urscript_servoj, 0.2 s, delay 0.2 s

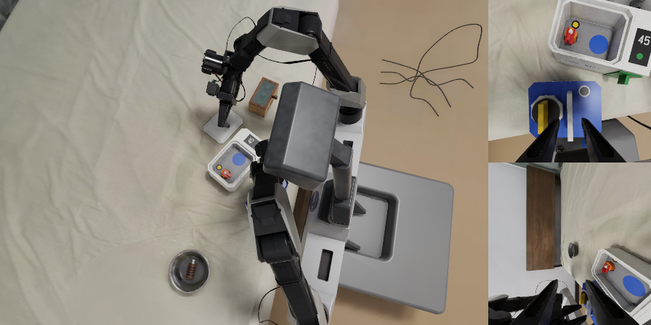R joints 6 110 -74 19 65 17, 371 -137 242, 0 93 -37, 1 -37 -93, 35. L joints -65 124 -85 44 17 -55, 177 3 144, 0 0 -100, -18 -98 0, 29. Camera 207 206 1051, 7 -28 -96, -97 -26 0
servoj([0.1059, 1.9167, -1.2887, 0.3287, 1.1350, 0.2964]) # right
rq_move(161) # right
servoj([-1.1425, 2.1566, -1.4868, 0.7620, 0.3015, -0.9527]) # left
rq_move(178) # left

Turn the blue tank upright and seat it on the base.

rq_move(159) # right
servoj([-1.1232, 2.2006, -1.4136, 0.6517, 0.3002, -0.9367]) # left
rq_move(180) # left
